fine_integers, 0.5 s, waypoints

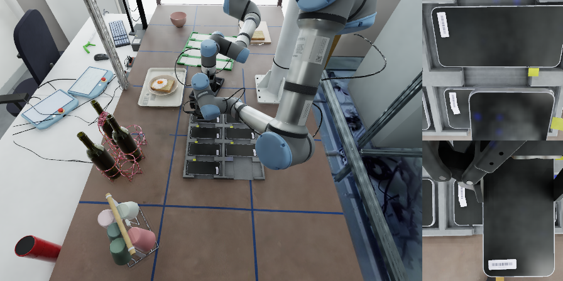R 422 167 97, 0 -1 -100, 100 -1 0, 12. L 443 277 86, -1 -34 -94, 100 -1 0, 76. Camera 369 1127 995, 3 -58 -82, -100 -4 -1
42199,16669,9664,22250,22073,-86,1166,44286,27705,8625,20430,20238,-3655,7615

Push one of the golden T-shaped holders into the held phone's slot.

42171,17469,9664,22287,22094,-120,1100,44263,27680,8638,20392,20232,-3685,3571
